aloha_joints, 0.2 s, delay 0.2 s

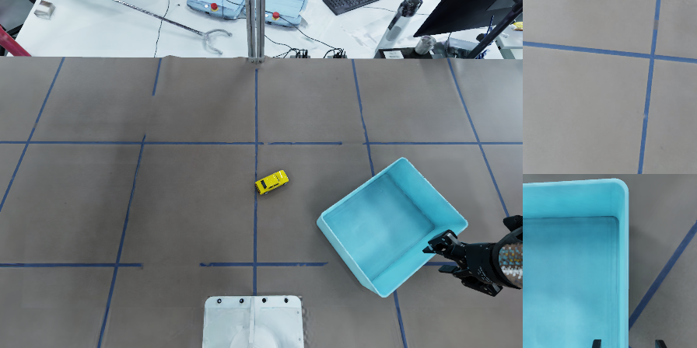R joints 19 -120 132 -58 101 134, 217 -447 123, 5 3 -100, -83 -55 -6, 49. L joints -94 -87 -94 -85 -134 1, 465 867 240, -1 4 -100, 7 -100 -4, 88. Camera 228 -18 691, 35 -1 -94, -1 -100 1
[-1.644, -1.527, -1.639, -1.483, -2.337, 0.016, 1.00, 0.331, -2.087, 2.309, -1.010, 1.759, 2.331, 0.56]

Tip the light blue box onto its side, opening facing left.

[-1.644, -1.527, -1.639, -1.483, -2.337, 0.016, 1.00, 0.294, -2.023, 2.196, -0.956, 1.732, 2.360, 0.32]
